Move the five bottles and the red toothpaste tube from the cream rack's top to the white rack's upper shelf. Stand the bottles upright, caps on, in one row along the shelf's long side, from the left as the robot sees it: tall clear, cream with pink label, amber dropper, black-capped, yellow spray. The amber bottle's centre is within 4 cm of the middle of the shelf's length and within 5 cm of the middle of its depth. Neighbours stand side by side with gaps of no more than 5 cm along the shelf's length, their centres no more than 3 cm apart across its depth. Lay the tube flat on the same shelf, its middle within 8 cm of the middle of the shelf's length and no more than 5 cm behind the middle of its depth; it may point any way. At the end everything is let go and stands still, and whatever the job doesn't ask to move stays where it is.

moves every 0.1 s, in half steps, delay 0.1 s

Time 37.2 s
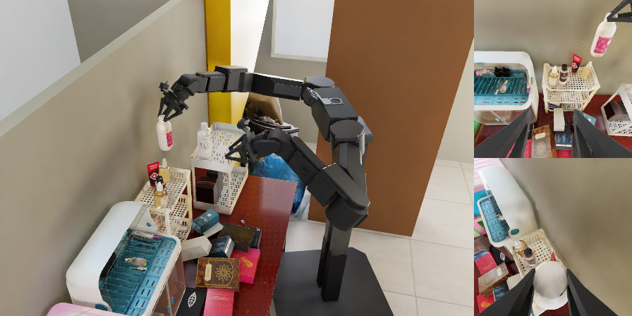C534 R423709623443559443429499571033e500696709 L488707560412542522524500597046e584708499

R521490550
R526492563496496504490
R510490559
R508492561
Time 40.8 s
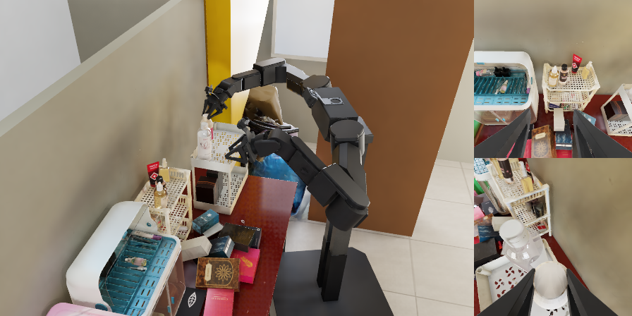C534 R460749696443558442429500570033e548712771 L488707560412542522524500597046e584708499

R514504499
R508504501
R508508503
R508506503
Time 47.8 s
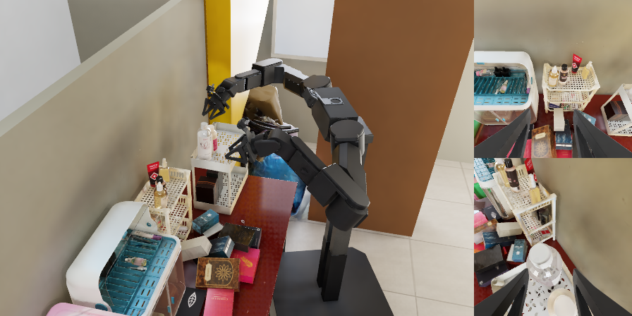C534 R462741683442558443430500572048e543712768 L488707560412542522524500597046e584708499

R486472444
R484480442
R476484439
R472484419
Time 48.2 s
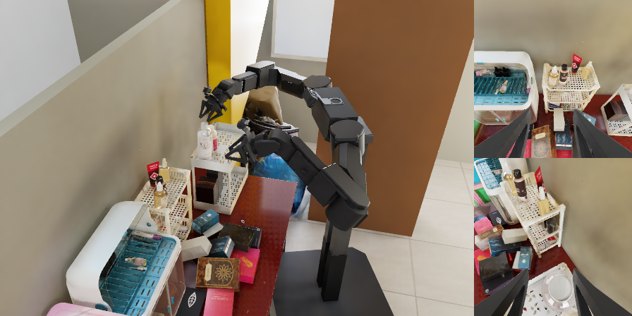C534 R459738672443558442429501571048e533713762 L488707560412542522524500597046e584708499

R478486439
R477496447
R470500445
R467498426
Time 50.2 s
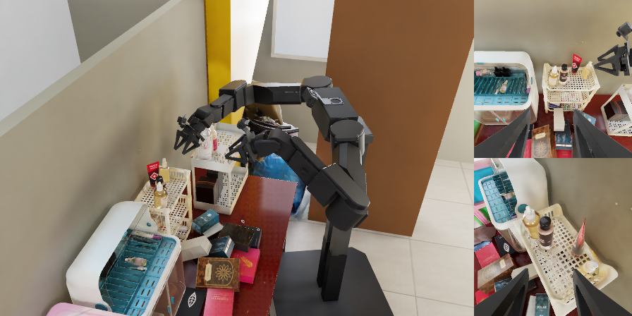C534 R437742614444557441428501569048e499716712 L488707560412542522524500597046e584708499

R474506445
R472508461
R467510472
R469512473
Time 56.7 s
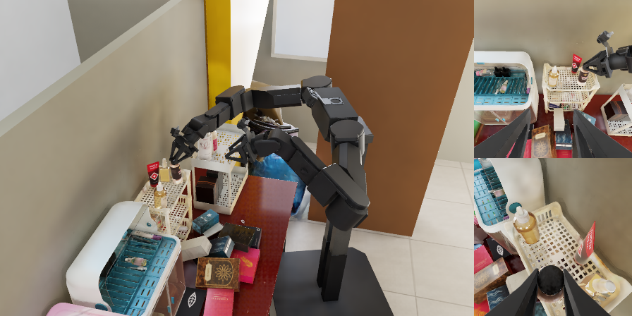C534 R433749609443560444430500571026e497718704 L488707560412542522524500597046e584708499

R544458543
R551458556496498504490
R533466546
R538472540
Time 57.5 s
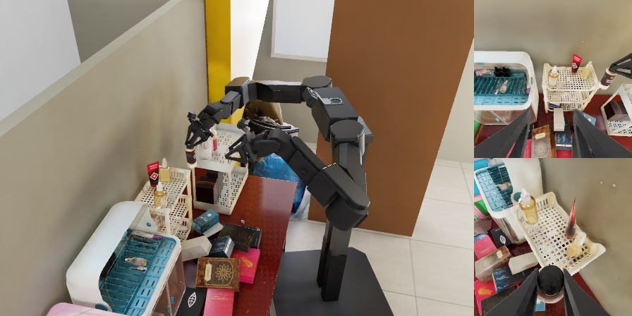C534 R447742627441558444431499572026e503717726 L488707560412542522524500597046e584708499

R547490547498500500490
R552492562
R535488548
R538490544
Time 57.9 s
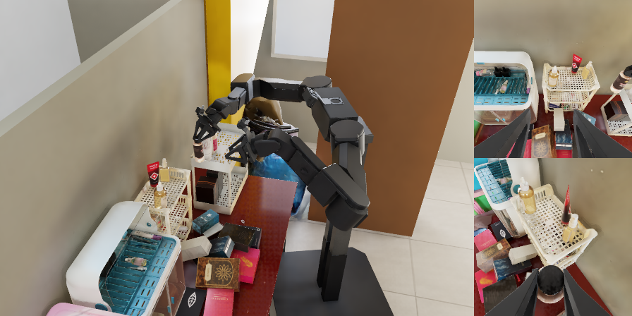C534 R454742637440558445431498573026e509717736 L488707560412542522524500597046e584708499

R543492549
R549496565496502500490
R533494552
R538494542
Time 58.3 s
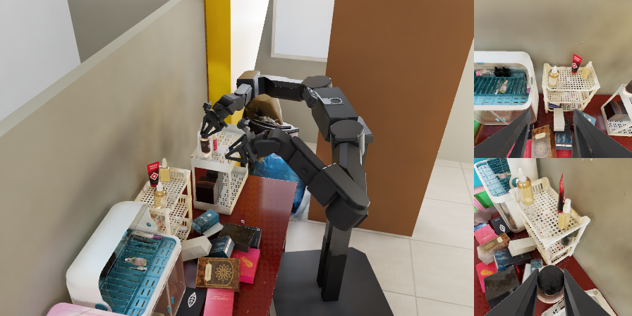C534 R461743648440558445432499573026e516717746 L488707560412542522524500597046e584708499

R543494549
R547498567
R530498555
R531496546498502500490
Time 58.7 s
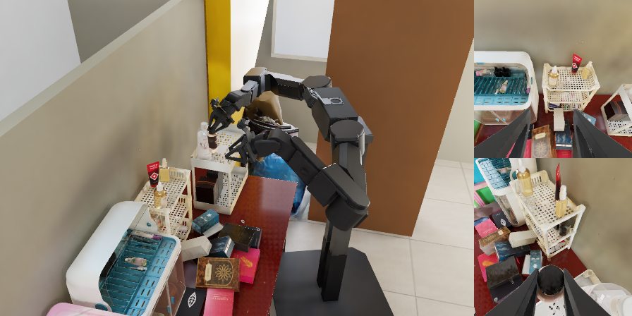C534 R468744658440558445432499574026e525717755 L488707560412542522524500597046e584708499

R539496548
R543500565
R526498559
R525498553500504502490
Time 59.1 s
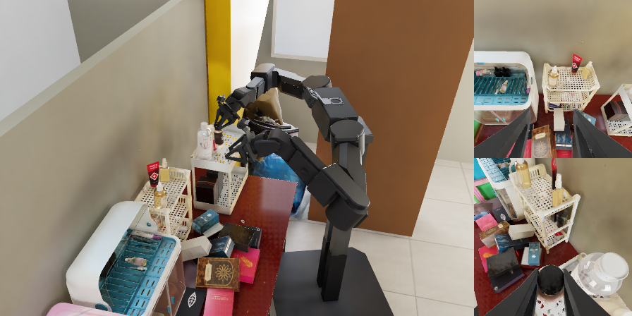C534 R474745668440558445432499574026e535716764 L488707560412542522524500597046e584708499

R529498553
R535506572
R520502560
R514502556
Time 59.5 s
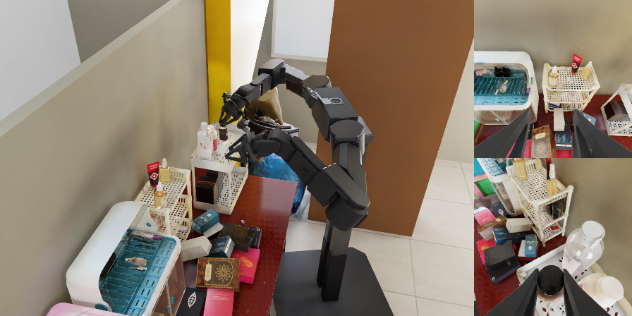C534 R479747679439558446433499574026e548713771 L488707560412542522524500597046e584708499

R514502556496500500490
R507510583500508498490
R496506574502510500490
R489510565500508500490
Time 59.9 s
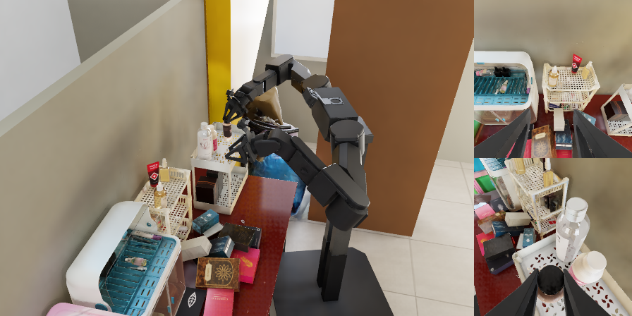C534 R483748689440557445432499573026e560709776 L488707560412542522524500597046e584708499

R487516567
R482522591500508498490
R480514578500512498490
R474516572500510500490
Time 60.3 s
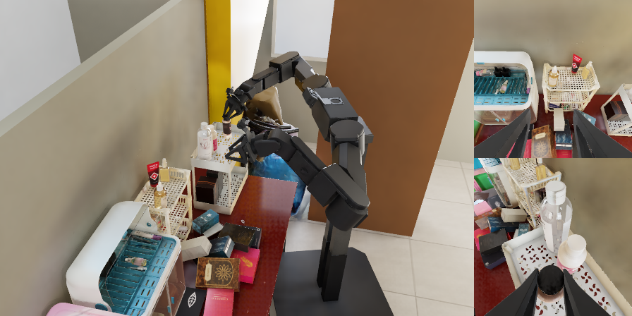C534 R482751700440557444432499573026e567706778 L488707560412542522524500597046e584708499

R475518566
R469528587502508498490
R470518577504512500490
R473516564502510500490
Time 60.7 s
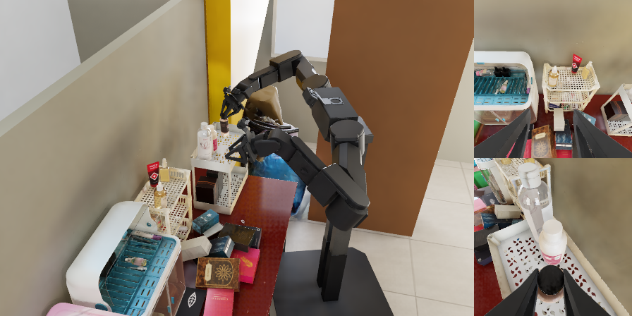C534 R479755711439557444433500574026e569705778 L488707560412542522524500597046e584708499

R479516550
R476522556502506500490
R477518550502506500490
R482512536
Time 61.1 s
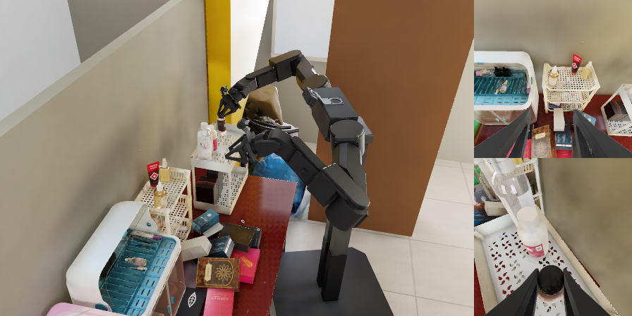C534 R476758718439557445433500575026e570705778 L488707560412542522524500597046e584708499

R483508528
R488504521
R491506513
R491508507
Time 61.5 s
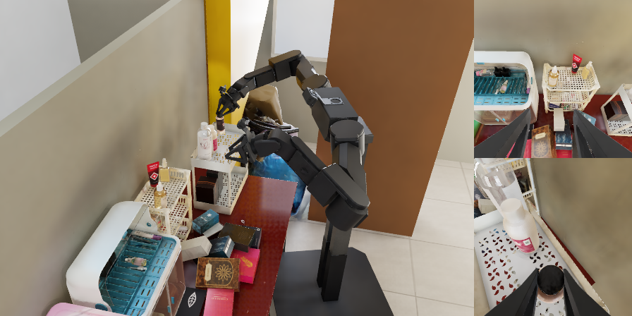C534 R474761724438558447435500576026e569705778 L488707560412542522524500597046e584708499

R491512507
R489514507
R490512503
R490508503
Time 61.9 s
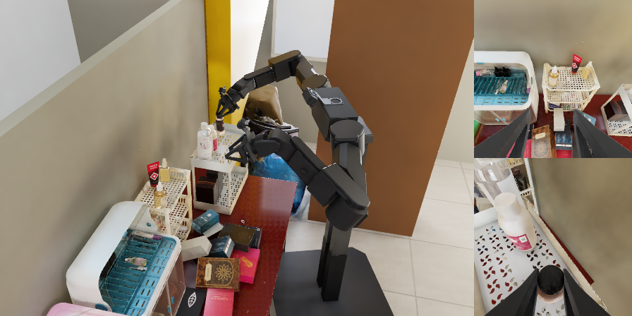C534 R473763726438558447435499576026e569706778 L488707560412542522524500597046e584708499

R492502499
R494498497
R494498495
R494498495
R494498495
R494498497
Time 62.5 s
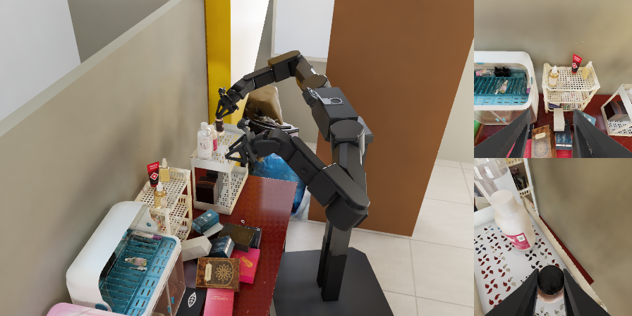C534 R473764726438558447435500576026e568706778 L488707560412542522524500597046e584708499

hold
hold
hold
hold
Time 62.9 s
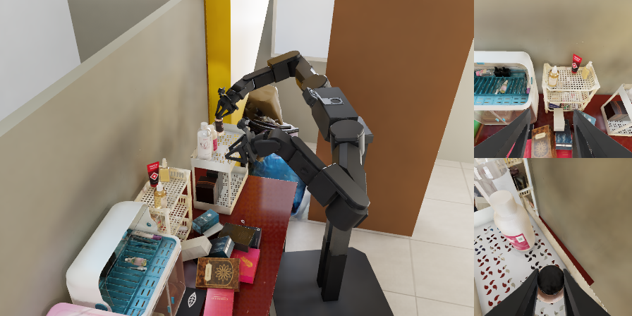C534 R472764726438558447435500576026e568706778 L488707560412542522524500597046e584708499

hold
R500506500
R502512498
R504520498
R506526499
R504524498
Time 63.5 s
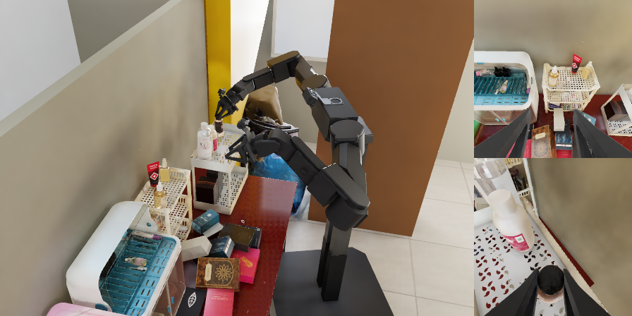C534 R472765726437557447435499576026e567707778 L488707560412543522524500597046e584708499

R504522500
R502516502
R504516502
R502516502
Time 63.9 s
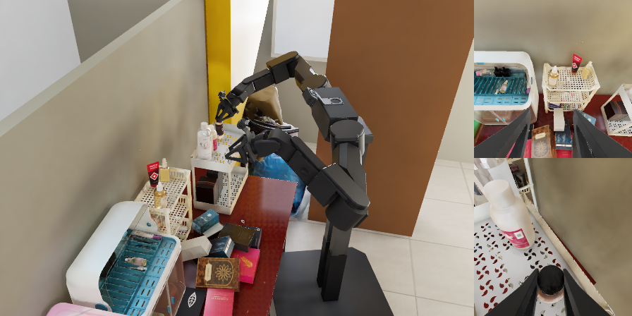C534 R472768726438557446435499576026e566707778 L488707560412543522524500597046e584708499

R504516500
R502518500
R502518500
R502514500
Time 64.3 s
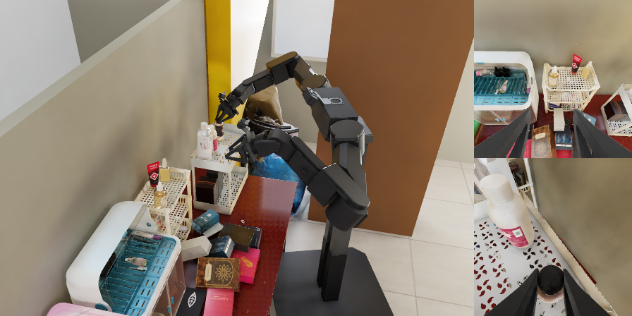C534 R472770725437556446435499576026e566708777 L488707560412543522524500597046e584708499

R504514502
R506514503
R506514503
R506514503
R506514503
R506512503
R504512502
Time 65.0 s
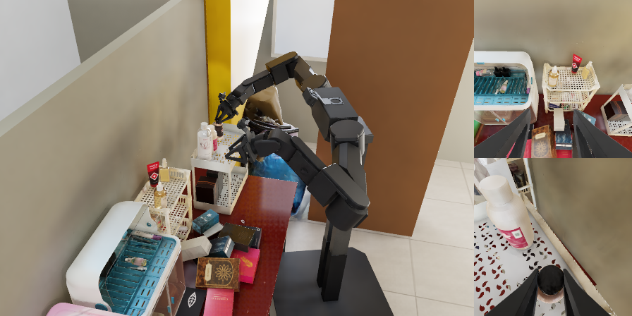C534 R472770725437556446435499576026e565708777 L488707560412543522524500597046e584708499

R504504502500500498516
R504496500500500498516
R502494502500500498512
R500488500
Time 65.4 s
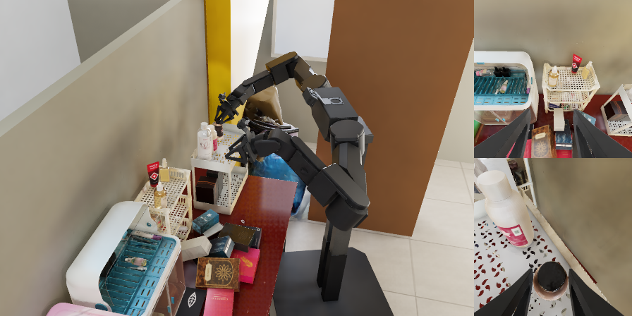C534 R473771726438557447435499576039e565708777 L488707560412543522524500597046e584708499

R498488500
R496486500
R496486500
R496486500
R496486500
R498488500
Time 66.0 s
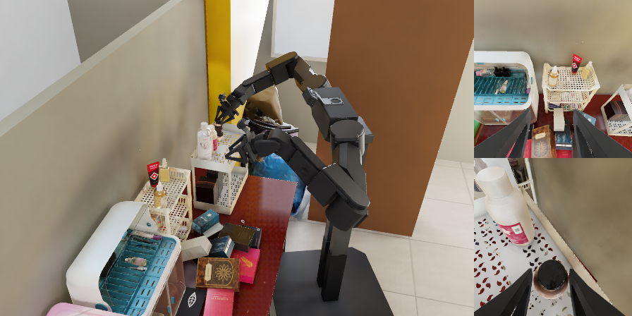C534 R473772726438558447434500576040e565708777 L488707560412543522524500597046e584708499

R500492500
R500494500
R498494498
R498494498
R498494500
R498496500
R498496500
R498496500
R498496500
hold
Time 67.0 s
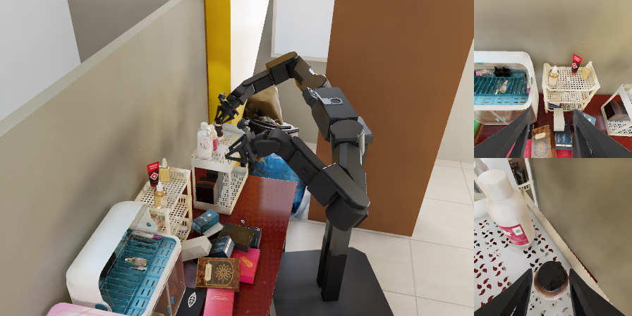C534 R473771725438557446435500576040e565708777 L488707560412543522524500597046e584708499

hold
hold
R506482503
R514464505
R511434487
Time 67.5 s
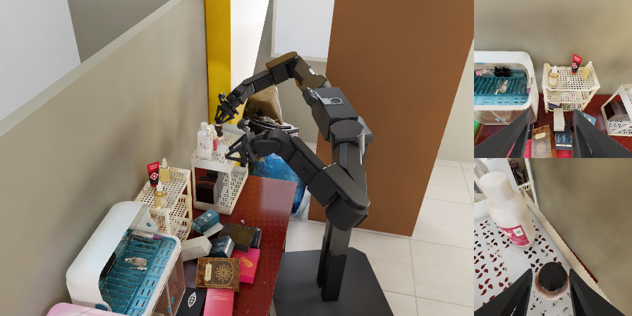C534 R473771725439558446435501576040e565708777 L488707560412543522524500597046e584708499

R507418471
R492412427497494506500
R484418404497492506500
R480442399496492504500
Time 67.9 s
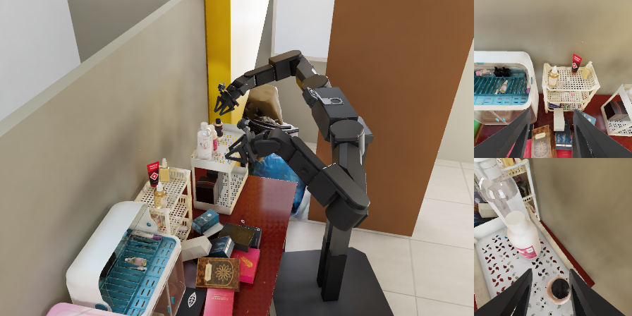C534 R472754720437558449437500578040e568706778 L488707560412543522524500597046e584708499

R485458398495488506500
R487470414498490502500
R490476441498494502500
R489476434496494504500
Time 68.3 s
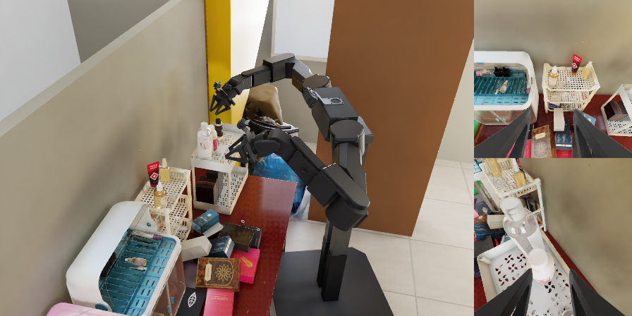C534 R468746705437556446434500575040e560708776 L488707560412543522524500597046e584708499

R487482430498494502500
R485476414498490504500
R491480429498492504500
R493486435498492502500
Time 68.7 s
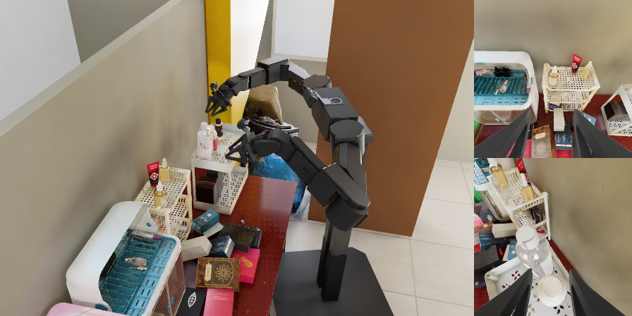C534 R464742693437554443433500574040e551710773 L488707560412543522524500597046e584708499

R487488432
R483484414498492504500
R489486430498492504500
R490494439500494504500
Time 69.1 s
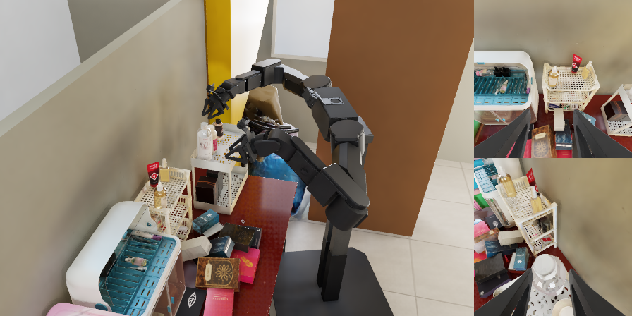C534 R461739681439552441431502573040e541712768 L488707560412543522524500597046e584708499

R485494436
R483494414498492504500
R489496430498492504500
R482504444
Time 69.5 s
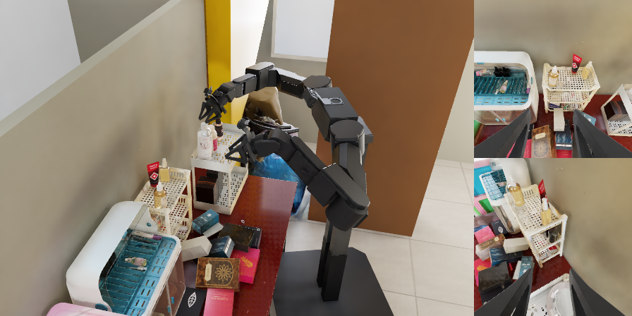C534 R459737668440550438429501570040e532714761 L488707560412543522524500597046e584708499

R474504443502500502500
R474504423500494502500
R485506436500494502500
R477510449
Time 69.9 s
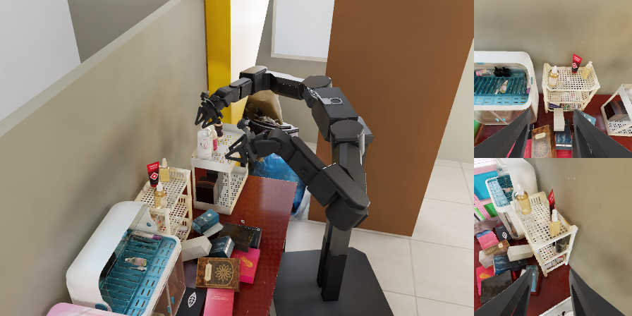C534 R455737656441549436427501568040e523715753 L488707560412543522524500597046e584708499

R472508445500500502500
R472508423
R480510438
R478510445500498502500
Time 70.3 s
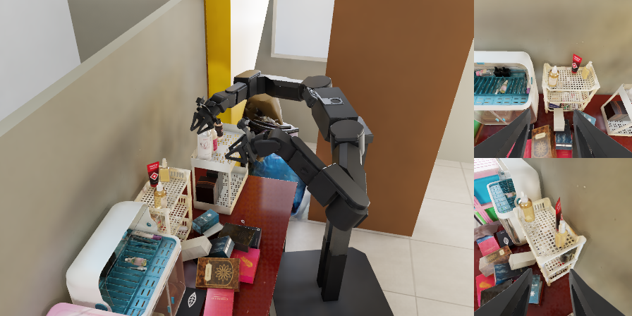C534 R452737646440548435427501568040e516717746 L488707560412543522524500597046e584708499

R472510445500498504500
R469512428
R480512440
R478510443500498502500
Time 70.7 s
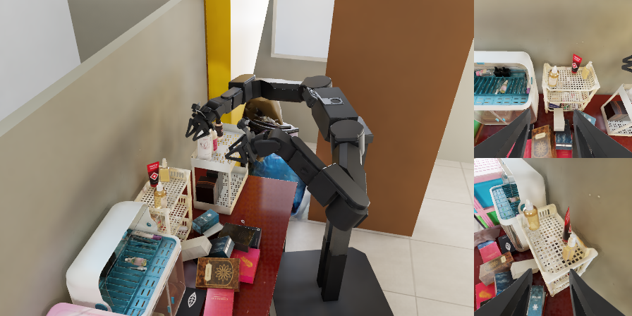C534 R448738633442546433425502566040e508718735 L488707560412543522524500597046e584708499

R472512443
R469516428502498502500
R480512440
R475512447502500502500
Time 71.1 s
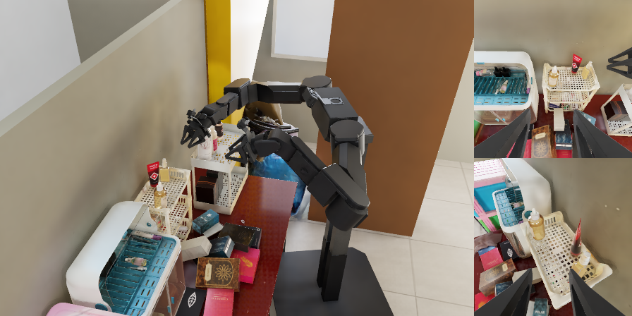C534 R444739623442545432424502565040e503719726 L488707560412543522524500597046e584708499

R470512445500502504500e480512440
R469516428
R484516438
R480520446502498500500
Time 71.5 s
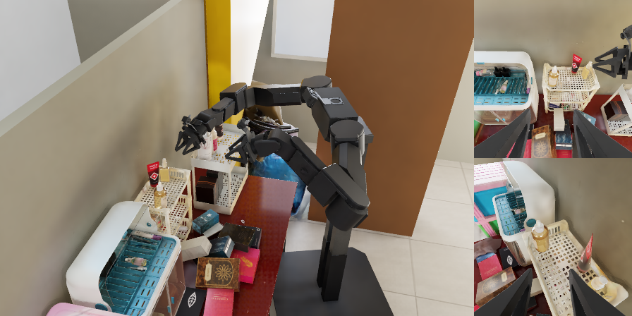C534 R439740609442543431424501564040e499720713 L488707560412543522524500597046e584708499

R470522445
R463524434502502500500
R480518442
R479520454
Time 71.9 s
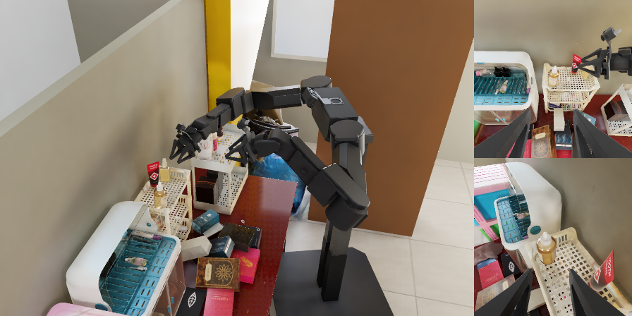C534 R435742598443543429423502563040e497720701 L488707560412543522524500597046e584708499

R472522463
R470524463
R482520462502500502500
R485518470
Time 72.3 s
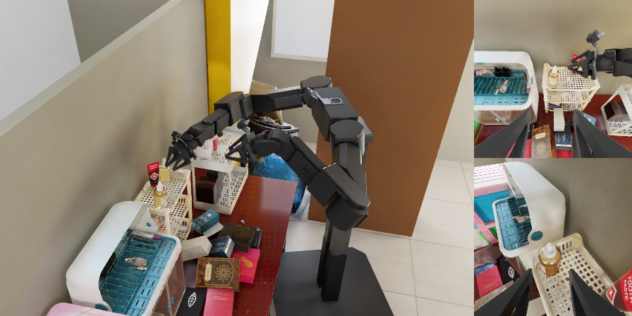C534 R432745591443543430423502564040e496721693 L488707560412543522524500597046e584708499

R484518482
R491516489
R493516489
R495516487
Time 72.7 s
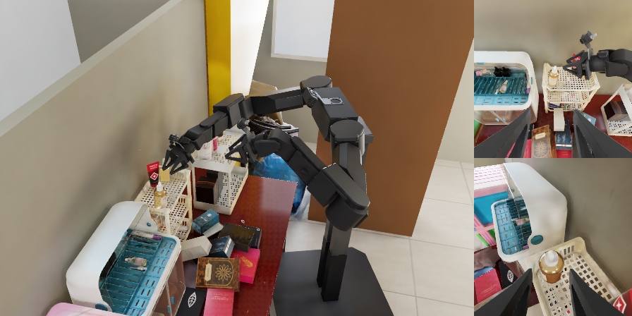C534 R429746587443542429423502564040e496721687 L488707560412543522524500597046e584708499

R493520485
R496520483
R493522485
R495522489
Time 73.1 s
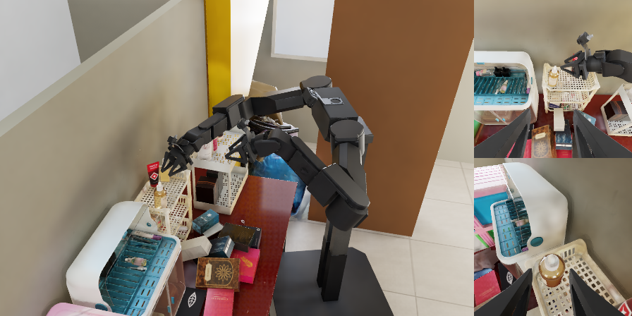C534 R428747585443541429423502563040e496721685 L488707560412543522524500597046e584708499

R497518494
R500516496
R502516496
R503514494
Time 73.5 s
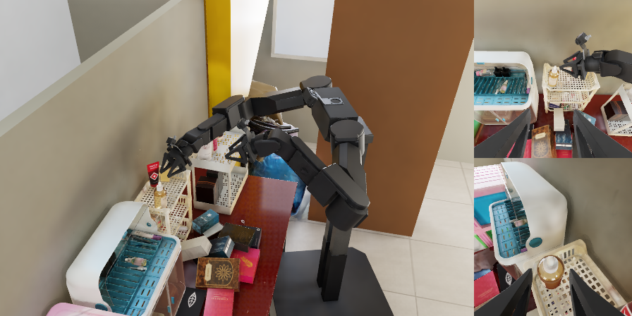C534 R427748584442542430423502564040e496721683 L488707560412543522524500597046e584708499

R503516494
R503512494
R502508498
R502504500
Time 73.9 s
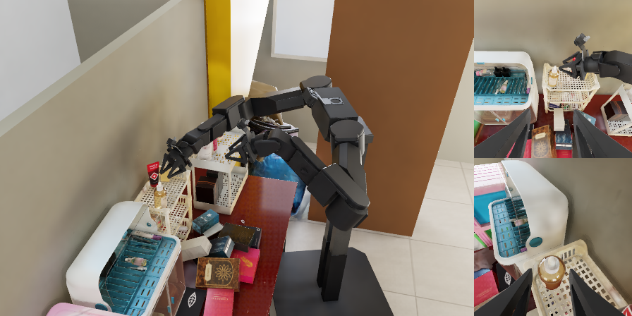C534 R427748584442542430423500564040e496721683 L488707560412543522524500597046e584708499

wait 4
R495516493
R488530485
R482544480
R482544482
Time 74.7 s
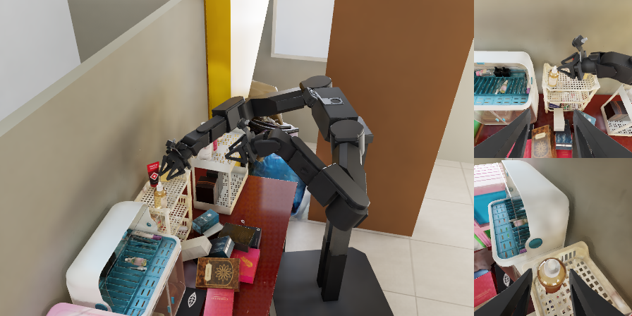C534 R426751582443541429422500563040e496721680 L488707560412543522524500597046e584708499

R481536490
R482524498
R486520499
R488518497
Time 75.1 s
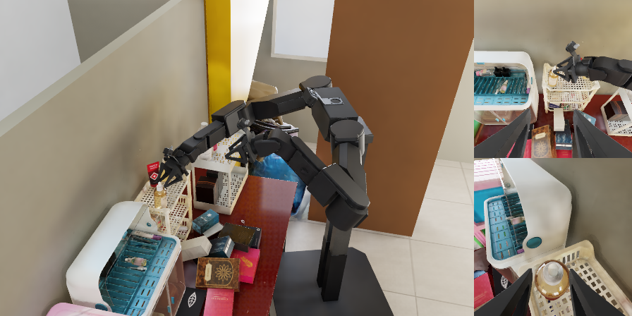C534 R424756579443542430422500563040e497723674 L488707560412543522524500597046e584708499

R491518493
R491518493
R493518493
R492520495
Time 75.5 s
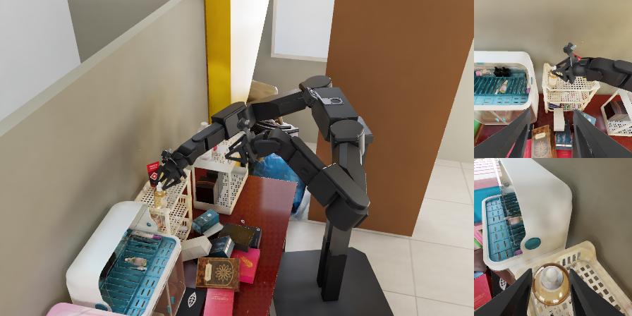C534 R422758577443542429422500563040e498723670 L488707560412543522524500597046e584708499

R494516497
R496510502
R498506502
R500504502
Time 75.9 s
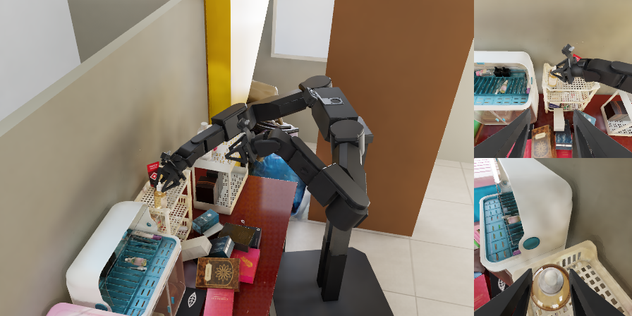C534 R422759577442542430423500563040e499723668 L488707560412543522524500597046e584708499

R498504502
R500504502
R498504502
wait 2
R500502500500500500472
R500502500500500500472
R500502502500500500484
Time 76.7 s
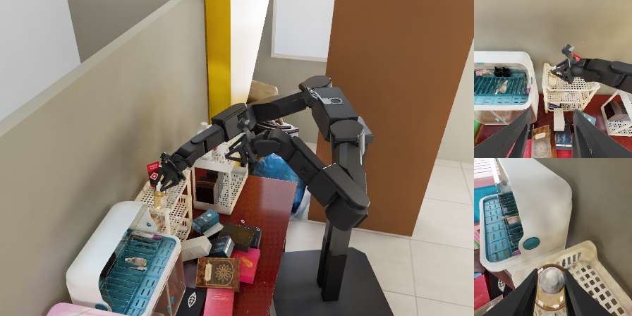C534 R421759577442542430423500563028e499723668 L488707560412543522524500597046e584708499

R500502500500500500489
R500502500500500500489
R500502500500500500489
R500490500
R500478500
R507462507
R510448515
